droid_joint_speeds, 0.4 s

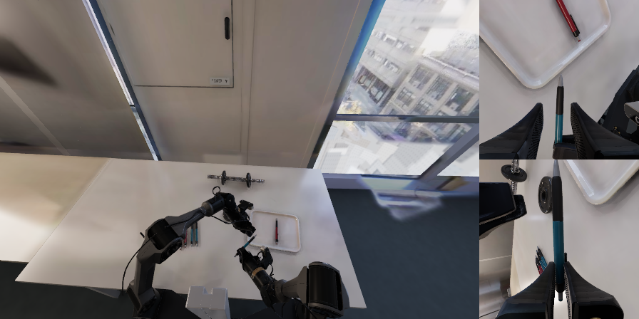R joints 79 93 -15 51 -49 71, 188 -38 85, 70 52 -49, -33 -37 -87, 9. L joints -41 114 -88 -35 61 14, 263 -63 124, -18 -46 -87, -57 -67 47, 30. Camera -100 -42 952, 71 4 -71, 6 -100 1

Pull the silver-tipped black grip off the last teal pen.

[0.00, 0.00, 0.00, 0.00, 0.00, 0.00, 1.00, -0.13, 0.15, 0.03, -0.06, -0.18, 0.11, 0.69]
